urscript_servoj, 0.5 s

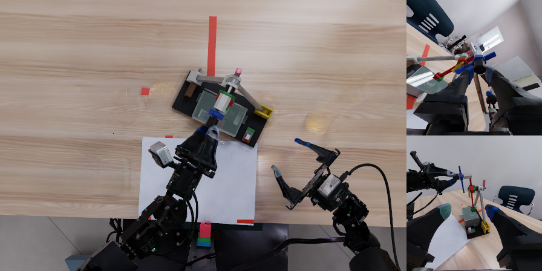R joints -4 51 -36 67 19 29 65, 260 -159 201, 62 77 14, 78 -63 0, 70. L joints 5 -22 43 101 -70 -1 -25, 307 6 244, 91 -40 8, -28 -46 84, 22. Camera 222 20 1209, 7 0 -100, 4 -100 0
servoj([-0.0680, 0.8960, -0.6224, 1.1707, 0.3363, 0.5095, 1.1400]) # right
rq_move(66) # right
servoj([0.0913, -0.3814, 0.7456, 1.7641, -1.2177, -0.0135, -0.4311]) # left
rq_move(195) # left

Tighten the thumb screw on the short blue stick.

rq_move(65) # right
servoj([0.0710, -0.3962, 0.7559, 1.8022, -1.1222, 0.1093, -0.3940]) # left
rq_move(255) # left
